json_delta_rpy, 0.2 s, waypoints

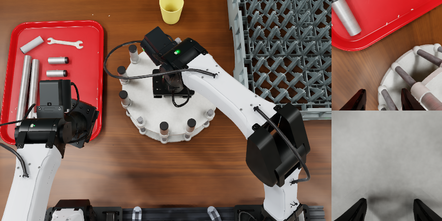R 333 18 118, 10 8 -99, 1 -100 -8, 47. L 249 224 142, 36 -17 -92, 84 -36 40, 35. Camera 27 36 915, 30 -1 -95, -1 -100 0

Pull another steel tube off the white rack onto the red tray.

{"right": {"position": {"x": -8.3, "y": -8.5, "z": -27.5}, "rotation": {"roll": -2.7, "pitch": 3.3, "yaw": -0.1}, "grip": 0.52}, "left": {"position": {"x": -21.2, "y": -16.7, "z": 20.8}, "rotation": {"roll": 9.3, "pitch": -7.0, "yaw": -8.9}, "grip": 0.40}}
